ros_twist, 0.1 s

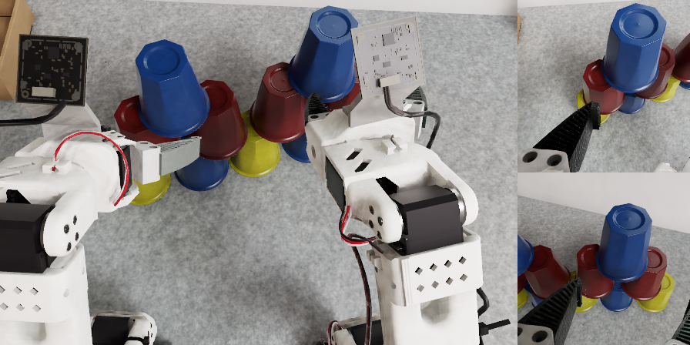R 206 -75 232, 81 20 -56, 24 -97 0, 72. L 173 100 225, 72 -3 -69, -4 -100 1, 72. Camera -7 -4 559, 41 -1 -91, 1 -100 2

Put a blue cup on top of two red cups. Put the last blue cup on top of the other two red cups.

right_twist: {linear: {x: 0.015, y: -0.002, z: 0.003}, angular: {x: 0.00, y: 0.00, z: 0.00}}
right_gripper: {position: 0.073}
left_twist: {linear: {x: 0.015, y: -0.009, z: -0.006}, angular: {x: 0.00, y: 0.00, z: 0.00}}
left_gripper: {position: 0.073}
